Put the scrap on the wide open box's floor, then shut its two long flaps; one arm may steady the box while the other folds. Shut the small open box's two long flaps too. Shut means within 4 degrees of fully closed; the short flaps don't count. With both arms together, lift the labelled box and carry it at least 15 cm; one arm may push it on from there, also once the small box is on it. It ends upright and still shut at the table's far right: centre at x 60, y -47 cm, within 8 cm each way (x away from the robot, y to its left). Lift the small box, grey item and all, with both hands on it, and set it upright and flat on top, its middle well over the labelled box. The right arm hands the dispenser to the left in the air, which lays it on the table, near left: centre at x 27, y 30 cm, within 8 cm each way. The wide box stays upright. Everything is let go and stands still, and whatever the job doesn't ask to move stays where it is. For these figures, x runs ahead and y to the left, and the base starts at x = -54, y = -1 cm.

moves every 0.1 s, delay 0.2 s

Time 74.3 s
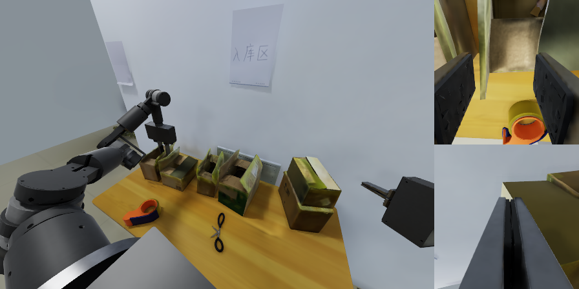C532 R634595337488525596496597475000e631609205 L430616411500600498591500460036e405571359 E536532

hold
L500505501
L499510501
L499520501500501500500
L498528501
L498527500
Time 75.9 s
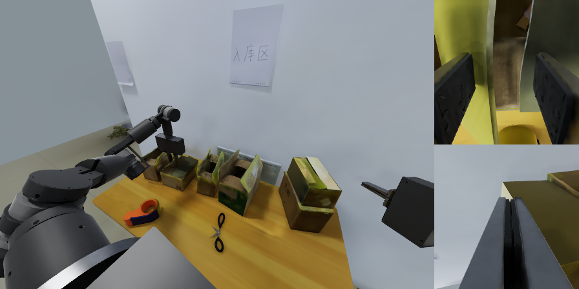C532 R634595337488525596496597475000e631609205 L441635412500600499591500459036e409581358 E536532

L509516503
L504513501
L501510500
L500506500
L500503499
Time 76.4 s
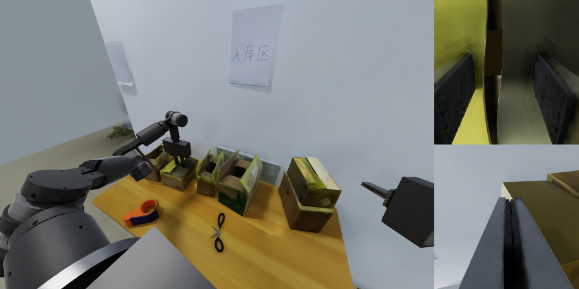C532 R634595337488525596496597475000e631609205 L447642415500600500591500459036e415582359 E536532

hold
hold
L500493500
L500485500
L500468499
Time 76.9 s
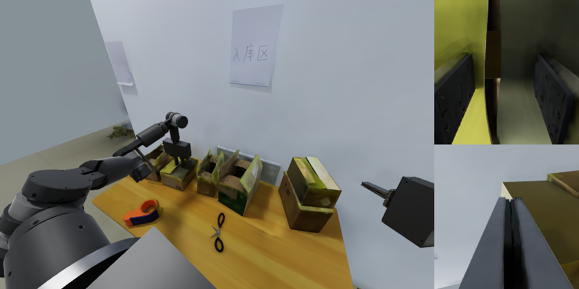C532 R634595337488525596496597475000e631609205 L447643415500600500591500459036e415582359 E536532

L500455498
L498451489501501500517
L496451478501501500517
L496466480500500500512
L497479486500500500508
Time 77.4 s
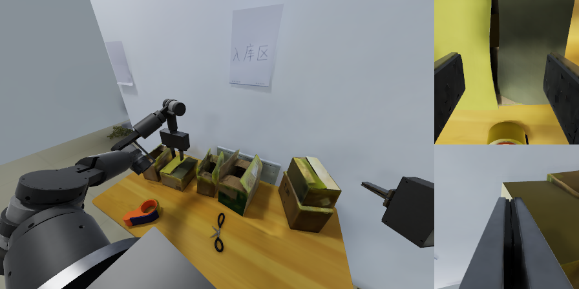C532 R634595337488525596496597475000e631609205 L446624411499600499591500458051e414576360 E536532

L498490493
L500498499
hold
hold
R500500501500500501540
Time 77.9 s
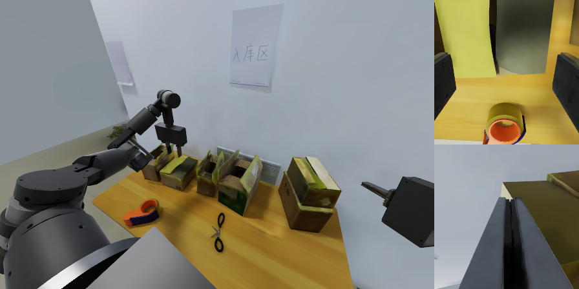C532 R634595337488525596496597475000e631609205 L445616406499600500591501458061e412574360 E536532

R500500501500500501540
R500500500500500500540
R500499500500500500540
R500500500500500500531
R500500500500500500511
hold
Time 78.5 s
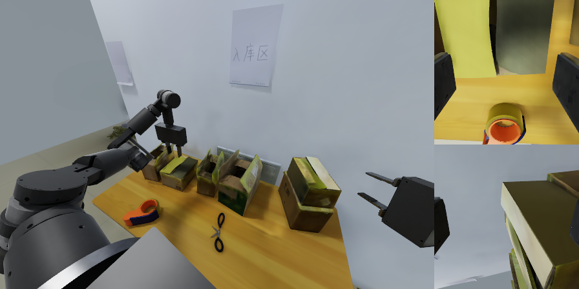C532 R634595337488525596496597475079e631609205 L445616406499600500591501458061e412574360 E536532

hold
hold
hold
hold
hold
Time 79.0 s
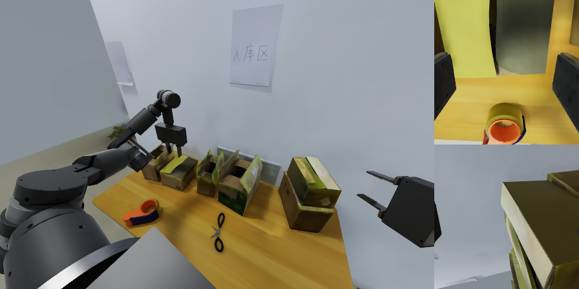C532 R634595337488525596496597475085e631609205 L445616406499600500591500458061e412574360 E536532

hold
hold
hold
hold
hold
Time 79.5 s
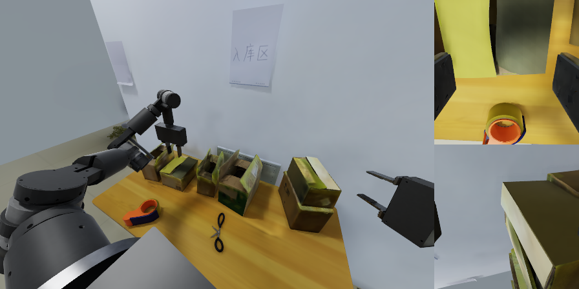C532 R634595337488525596496597475085e631609205 L445616406499600500591500458061e412574360 E536532

hold
hold
hold
hold
hold
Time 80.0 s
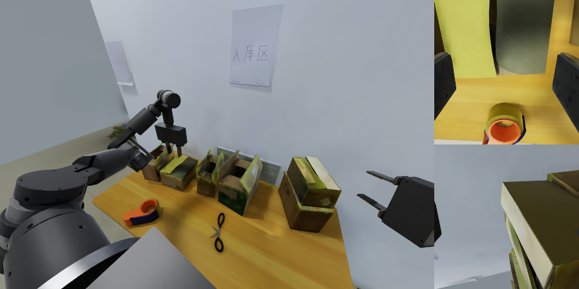C532 R634595337488525596496597475085e631609205 L445616406499600500591500458061e412574360 E536532

done
